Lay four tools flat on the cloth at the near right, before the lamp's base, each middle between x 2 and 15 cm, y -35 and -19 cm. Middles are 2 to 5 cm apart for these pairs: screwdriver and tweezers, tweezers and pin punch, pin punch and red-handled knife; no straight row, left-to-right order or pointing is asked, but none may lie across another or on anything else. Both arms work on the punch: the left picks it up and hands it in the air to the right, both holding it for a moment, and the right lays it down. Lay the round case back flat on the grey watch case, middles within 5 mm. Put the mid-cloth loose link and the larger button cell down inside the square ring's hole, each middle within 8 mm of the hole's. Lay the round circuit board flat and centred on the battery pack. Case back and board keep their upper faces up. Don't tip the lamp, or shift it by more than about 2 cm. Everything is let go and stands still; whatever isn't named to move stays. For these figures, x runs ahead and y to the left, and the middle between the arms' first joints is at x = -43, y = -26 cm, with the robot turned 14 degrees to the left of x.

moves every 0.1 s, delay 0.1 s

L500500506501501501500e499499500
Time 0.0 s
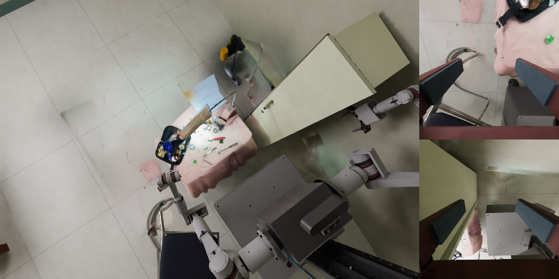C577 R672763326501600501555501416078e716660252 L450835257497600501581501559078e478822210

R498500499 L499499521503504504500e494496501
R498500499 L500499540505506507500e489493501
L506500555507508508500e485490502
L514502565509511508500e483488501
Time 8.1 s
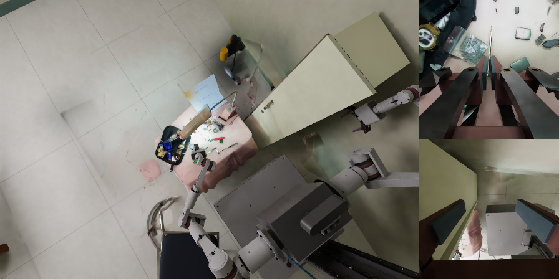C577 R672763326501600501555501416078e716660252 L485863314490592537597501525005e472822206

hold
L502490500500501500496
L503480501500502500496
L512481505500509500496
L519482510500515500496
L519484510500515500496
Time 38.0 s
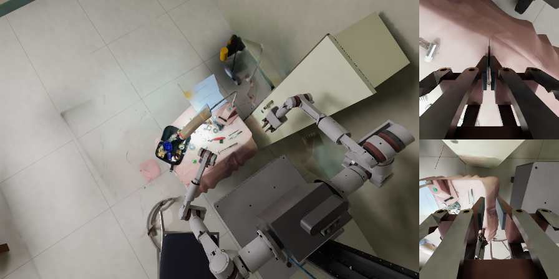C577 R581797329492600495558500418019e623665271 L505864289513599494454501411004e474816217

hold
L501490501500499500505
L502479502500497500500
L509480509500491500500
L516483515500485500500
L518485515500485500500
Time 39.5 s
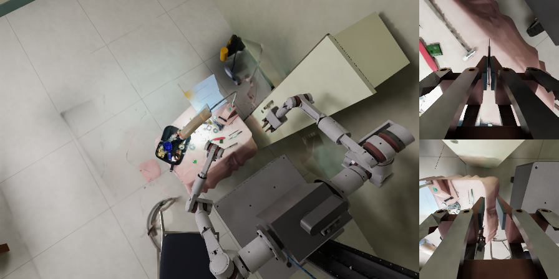C577 R581797329492600495558500418019e623665271 L519855301516599498488500401004e485813229

L545509540499481499500e527485529
L550508543499479500500e531482531
L551507541499479501500e533479531
L549506539500480501500e533478528
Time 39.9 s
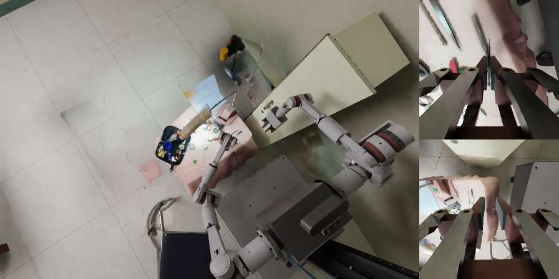C577 R581797329492600495558500418019e623665271 L539859319516599502521498402004e497806240

L543504535500481501500e531479524
L535502528501484501500e527481519
L526501520501488501500e520485513
L515500512501493501500e512490508
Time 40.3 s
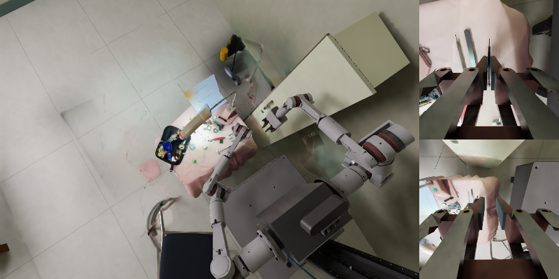C577 R581797329492600495558500418019e623665271 L555861332514599506545499411004e507799248

L506499504e505496503
L501500500
hold
hold
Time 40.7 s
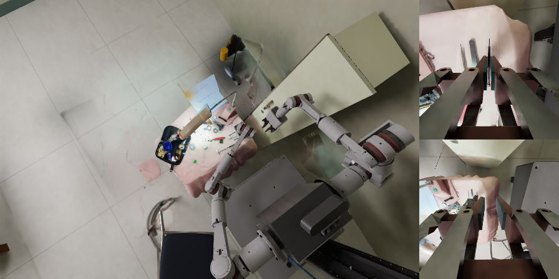C577 R581797329492600495558500418019e623665271 L556860333513599507547500412004e509797250

hold
L500503501
L500505502
L500506501
L500506501
L500505501
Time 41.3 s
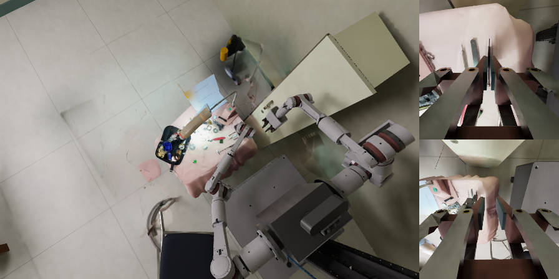C577 R581797329492600495558500418019e623665271 L555862334513599508548501412004e510797250

L500504500
L500503500
L500502500
L500501500499500500514e505501500
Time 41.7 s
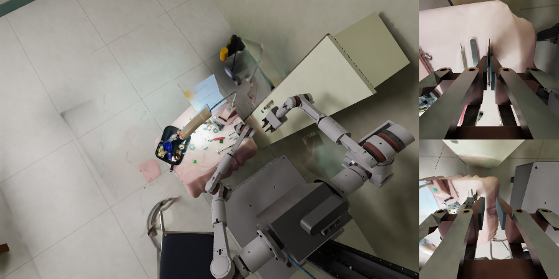C577 R581797329492600495558500418019e623665271 L556863334513599508548501412004e510797250

L499500500499500500507e505501500
hold
hold
hold
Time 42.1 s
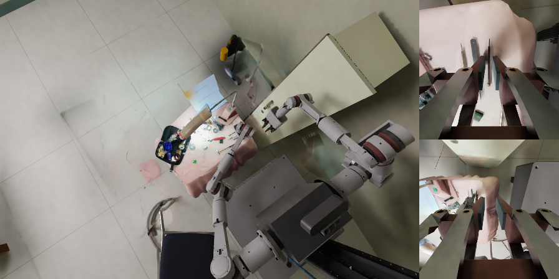C577 R581797329492600495558500418019e623665271 L555863335513599507548500412012e511797250

hold
L497490500500501499522
L494480500501503499522
L486481499502507497515
L479485498502510495500
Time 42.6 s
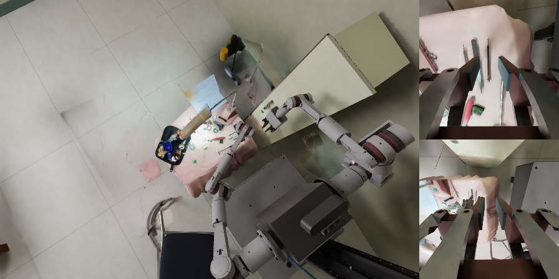C577 R581797329492600495558500418019e623665271 L554858334517598507541500409032e508797250

L486493499501505497500
L495499501
hold
hold
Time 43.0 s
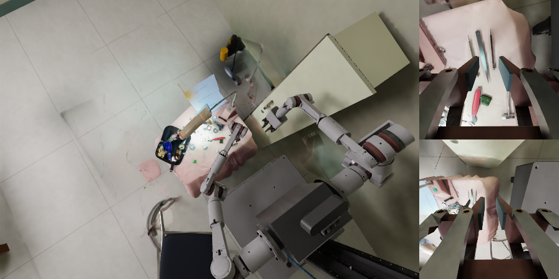C577 R581797329492600495558500418019e623665271 L549856334519598507537500407033e501797248

L491502499500501500500e494500498
L467507497500505499500e478502493
L440511494500507497500e462503486
L427510492501507496500e454503481
L432506492502506497500e458501481
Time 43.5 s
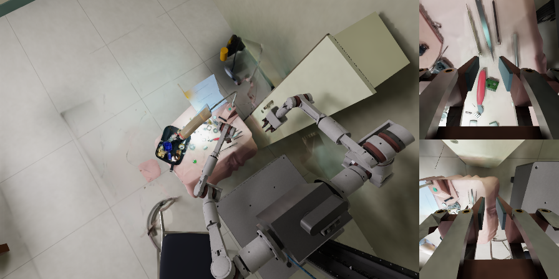C577 R581797329492600495558500418019e623665271 L525860330524597506526499403033e490798243

L453503494502504498500e471499486
L480501498e488499494
L496500500
hold
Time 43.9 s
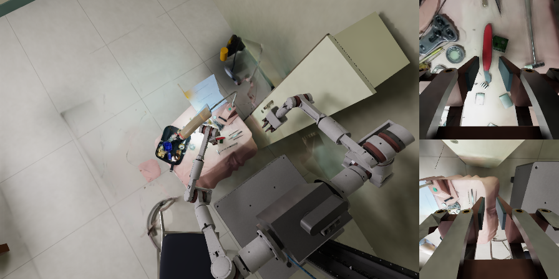C577 R581797329492600495558500418019e623665271 L516861329525596507524500403032e482798239

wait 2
L500501500500500500496
L500502500
L500503500
L500503500
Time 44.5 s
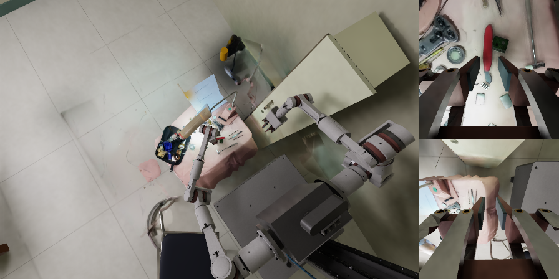C577 R581797329492600495558500418019e623665271 L516861330526596507524501403030e482798239

L500502500
L500502500
L500503500
L500503500
L500502499
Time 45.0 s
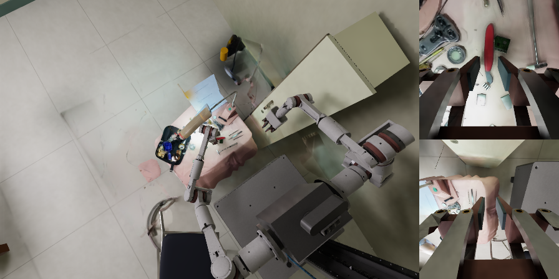C577 R581797329492600495558500418019e623665271 L516861330526596507524501403030e482798239

L500502499e497496501
L500503500e497496501
L499503500
L500503500
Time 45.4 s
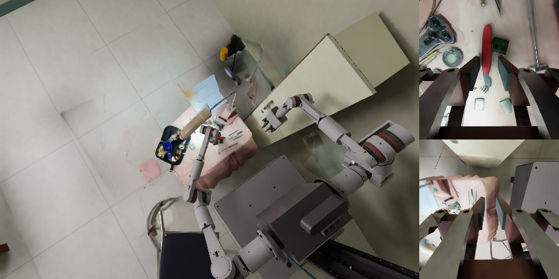C577 R581797329492600495558500418019e623665271 L517863329526596507523501403030e482798239

L500502500
L500502500
L499503500
L500502500
L500502500
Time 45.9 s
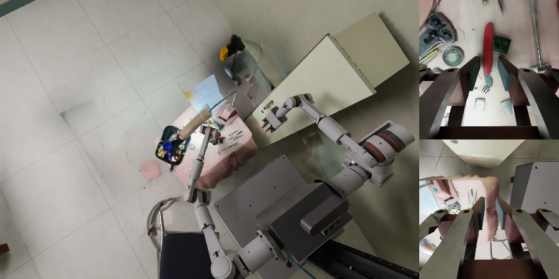C577 R581797329492600495558500418019e623665271 L517864330526596507524501403030e482798239

L500502500
L500502499
L500502500
L499502500
L500500500
hold
L499500499
hold
L500500500500500500495
L500500500500500500495
L500500500500500500490
L500500500500500500490
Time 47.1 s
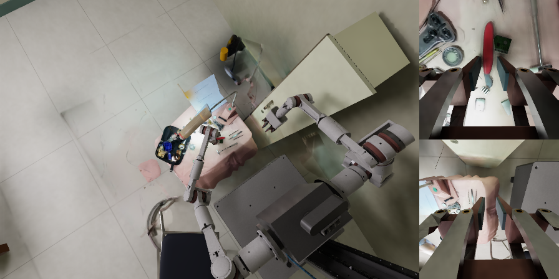C577 R581797329492600495558500418019e623665271 L517864330526596507524501403022e482798239

L500500500500500500490
L500500500500500500490
L500500500500500500491
L500500500500500500495
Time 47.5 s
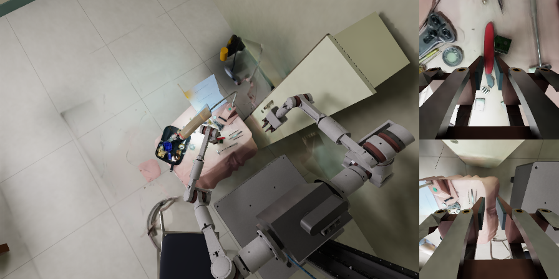C577 R581797329492600495558500418019e623665271 L517864330526596507524501403017e482798239

L500501500500500500495
L500491501500498500495
L501481502500497500505
L502487503500497500500
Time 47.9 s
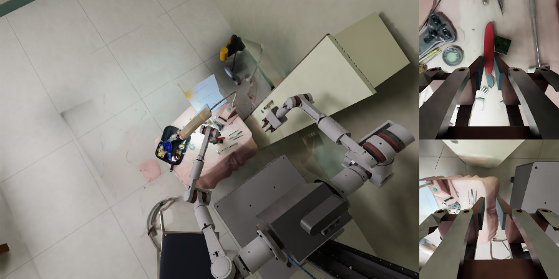C577 R581797329492600495558500418019e623665271 L517861330525596508526501404017e482798239

L502495502500497500500
L502499501500497500500
L502499502500497500500
L502499501500497500500
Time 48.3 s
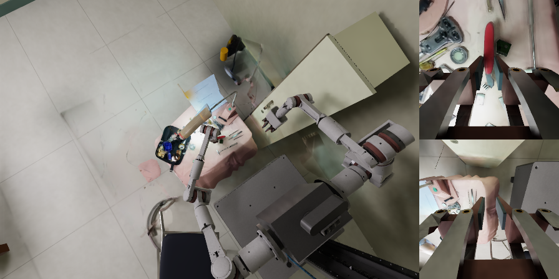C577 R581797329492600495558500418019e623665271 L517860331525596509530501405017e482797239

L502499501500497500500
L502499501500497500500
L502499501500497500500
L502498501500497500500
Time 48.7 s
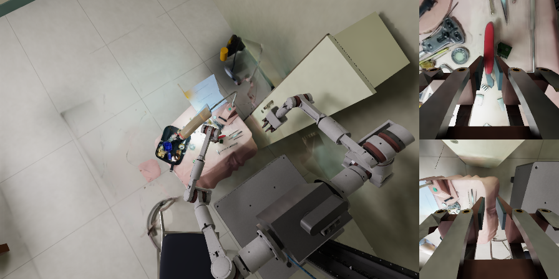C577 R581797329492600495558500418019e623665271 L518859331524596510535501406017e482798239

L502498502500497500500
L502499502500497500500
hold
hold
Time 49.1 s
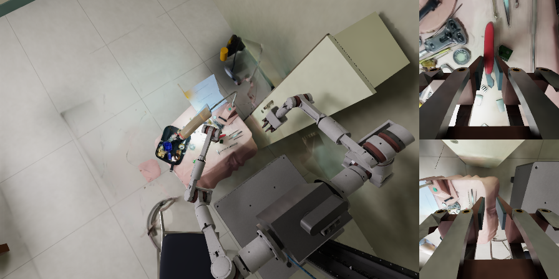C577 R581797329492600495558500418019e623665271 L519859332524597511538501407017e484797241

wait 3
L514501510500496500500e509496508
L543504533500489499500e531483525
L562503546500485500500e547472536
L549500534500489501500e541475528
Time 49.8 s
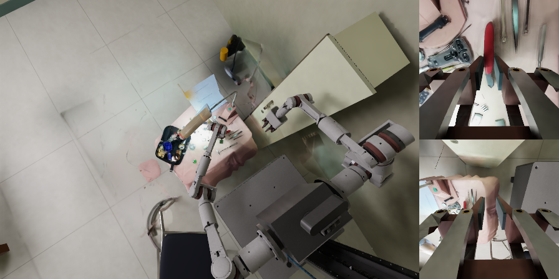C577 R581797329492600495558500418019e623665271 L534861343523596514552500415017e491794246

L521498513500497500500e518489511
L504500502
hold
hold
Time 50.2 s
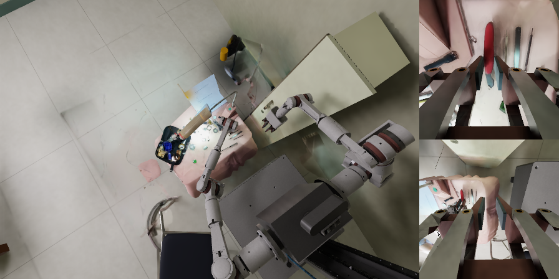C577 R581797329492600495558500418019e623665271 L540860347523596515555500416017e499790251

hold
L500502500
L500505500
L499506500500499501500
L500506500
L501505500
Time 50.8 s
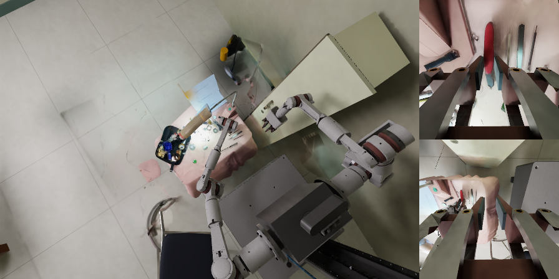C577 R581797329492600495558500418019e623665271 L539862347522596515555501417017e499790251

L500504500
L500503500
hold
L500501500500500500514
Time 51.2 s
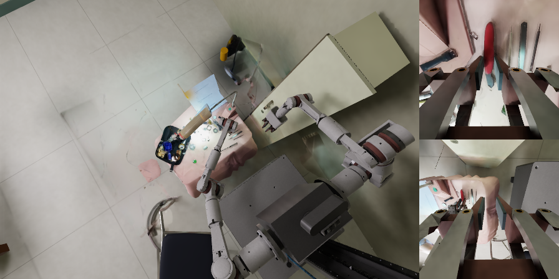C577 R581797329492600495558500418019e623665271 L539863347522596515556501417017e499790251

L500500500500500500508
hold
hold
hold
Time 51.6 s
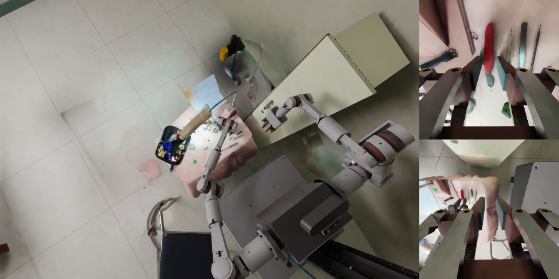C577 R581797329492600495558500418019e623665271 L539863348522596515556501417026e499790251

hold
L497489497500500500519
L494478495500499500519
L483475486500496501513e483507491
L474474478499493502500e475513485
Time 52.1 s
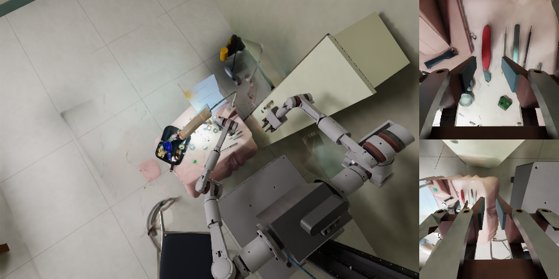C577 R581797329492600495558500418019e623665271 L536855344520597516558501418043e495791249

L477479481499494501500
L482484485500496500500
L490492492
L497499498
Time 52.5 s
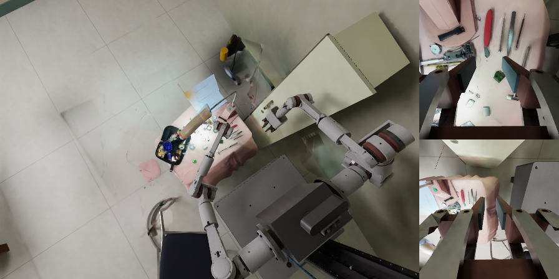C577 R581797329492600495558500418019e623665271 L528849338518597516563501422043e488794245

hold
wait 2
L492503496e494503495
L473510484500497499500e479512482
L450518468499495499500e461521464
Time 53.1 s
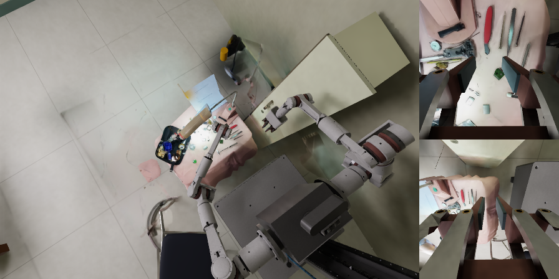C577 R581797329492600495558500418019e623665271 L524850335519597516564500423043e482797239

L433522451499494500500e449525448
L426522439499494500500e444524435
L428519432499495501500e447518429
L438513433499495503500e455510432
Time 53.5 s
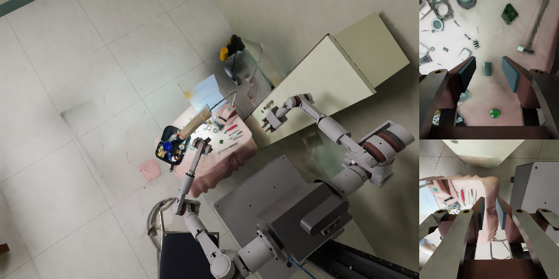C577 R581797329492600495558500418019e623665271 L495858310518597517570500429043e463804217

L454507444499497503500e467503445
L472503464e480500466
L489502486e493499487
L497501497
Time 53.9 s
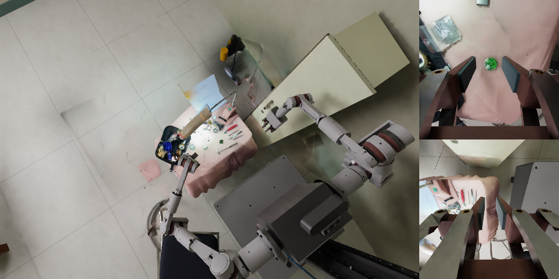C577 R581797329492600495558500418019e623665271 L481860294514598516573501431043e452806200

hold
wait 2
L501501500499500500496
L501502500
L500502500
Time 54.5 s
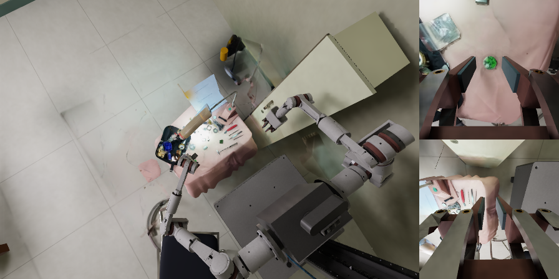C577 R581797329492600495558500418019e623665271 L482861294515598516572500431041e452807199

L500502499
L500502499
L500503499
L500503499
L501503499
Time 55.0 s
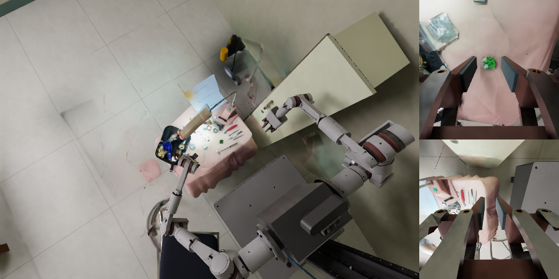C577 R581797329492600495558500418019e623665271 L482862294515598516572500431040e452807199

L500502499
L500502500
L500503500
L500503499
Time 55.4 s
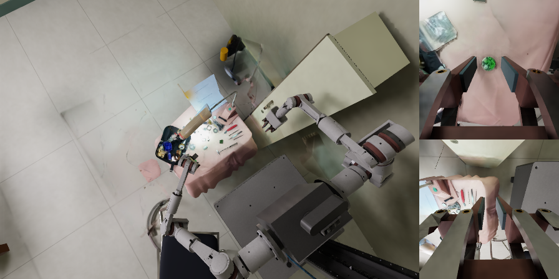C577 R581797329492600495558500418019e623665271 L482862294515598516572500431040e452807199

L501503499
L501502499
L500502499
L500503500
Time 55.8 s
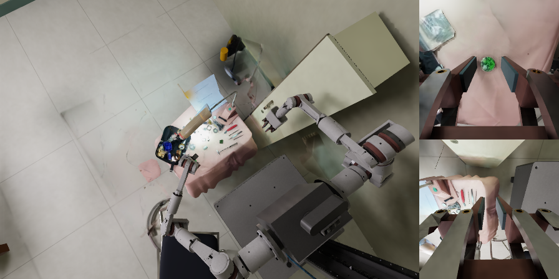C577 R581797329492600495558500418019e623665271 L483863293515598516572500431040e453808199

L500502500
L500502500
L500503499
L500502499
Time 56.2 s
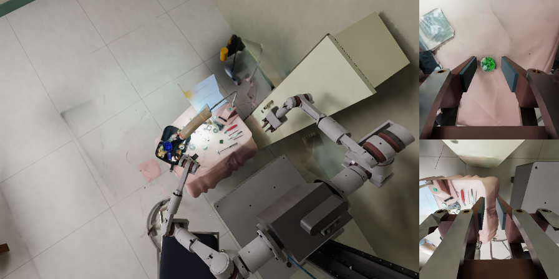C577 R581797329492600495558500418019e623665271 L482864293515598516572500431040e453808198

L500502500
L499502500
L500500500
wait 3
L500501500500500500495
L500501500500500500495
L499500500500500500490
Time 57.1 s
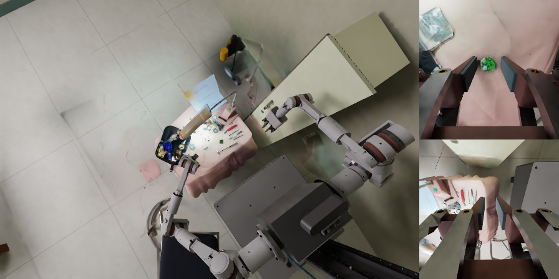C577 R581797329492600495558500418019e623665271 L482864294515598516572500431038e453808198

L500500500500500500490
L500501499500500500490
L499501499499500500490
L500501500499500500490
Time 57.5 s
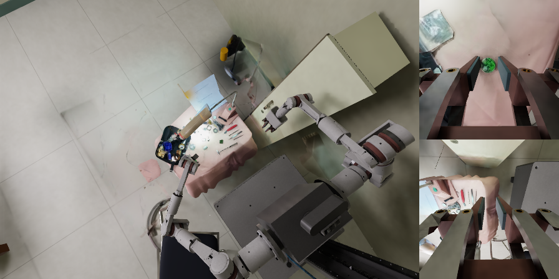C577 R581797329492600495558500418019e623665271 L482864294515597517572501431026e453808198

L501502499499500500490
L500500499500500500490
L500501499500500500495
L500501499499500500495
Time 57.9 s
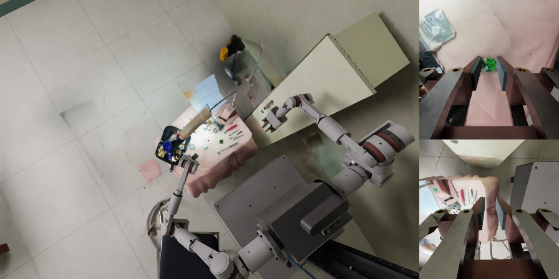C577 R581797329492600495558500418019e623665271 L482864294515597517572501431024e453808198

L500493500499500500495
L501485501500500500505
L508481507500503500500
L515481513500507500500
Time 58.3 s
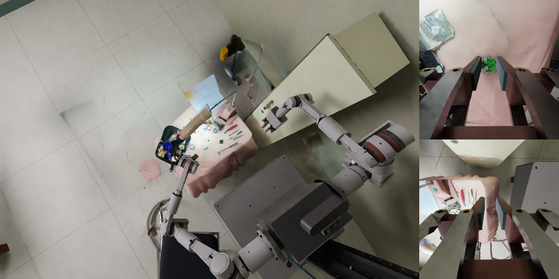C577 R581797329492600495558500418019e623665271 L485859295516598515570500429024e453806202

L516484514500507500500
L514488512500505500500
L508494507
L502498501
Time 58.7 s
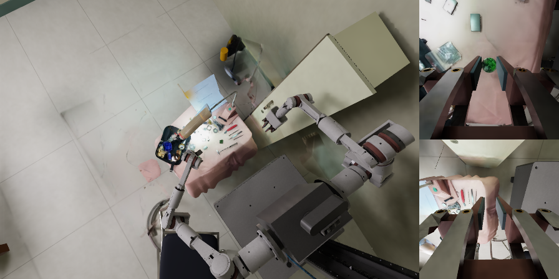C577 R581797329492600495558500418019e623665271 L489855299517597515565500424024e455804208

L500500499
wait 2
L505502508e507502508
L521507527500502500500e524507526
L543511545501505500500e544510544
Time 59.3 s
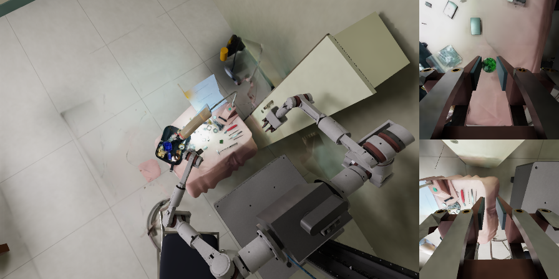C577 R581797329492600495558500418019e623665271 L495857306517598514564500423024e464805216

L560510553501506500500e559508553
L568507550500507499500e564503552
L563504539499507500500e558498543
L543500523499505500500e539496526
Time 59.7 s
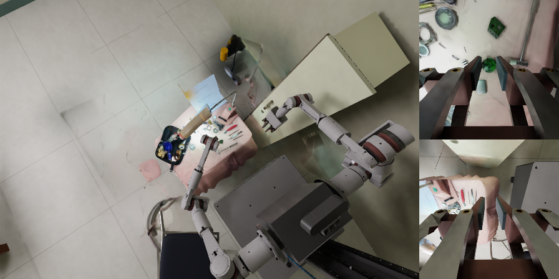C577 R581797329492600495558500418019e623665271 L520860325518598512556500417024e482807232

L518499509e515498509
L503500502
hold
hold
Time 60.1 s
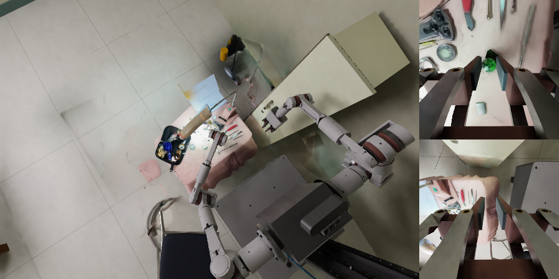C577 R581797329492600495558500418019e623665271 L523860326518598512555500416024e488806236

hold
L503501501
L506503502
L508503502501500500500
L508503502
L504503501
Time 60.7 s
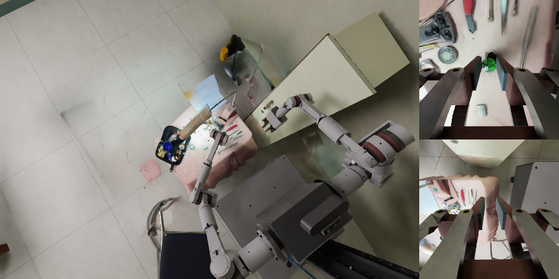C577 R581797329492600495558500418019e623665271 L525861328518598513555501416024e489806237

L501504500
L500503500
Le495497501
L500500500500500501514e495496501
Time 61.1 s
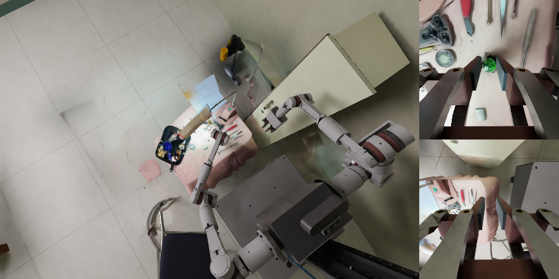C577 R581797329492600495558500418019e623665271 L526862328519597513555500416024e489807237

L499501499500500501510
L500500501500500500506
hold
hold
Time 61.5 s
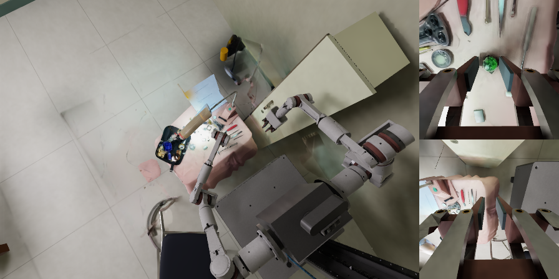C577 R581797329492600495558500418019e623665271 L526863327518598512555500416034e488806237

hold
L497490502500497500495
L494479504500495500495
L486477511502490500500
L479479516503484500500
